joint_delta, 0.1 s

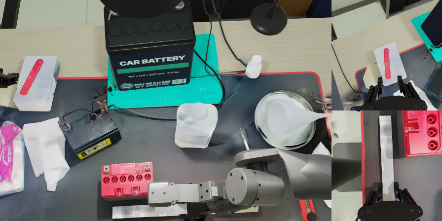R joints 81 41 -122 -124 63 40 -2, 213 -18 26, -1 42 -91, 100 2 -1, 25. L joints 60 106 -42 -97 -97 35 -2, 495 369 145, 53 -21 -82, -33 -95 4, 33. Camera 121 22 823, 38 -1 -92, -2 -100 0

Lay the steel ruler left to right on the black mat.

R494494494511490491502485 L500500500500500500500501
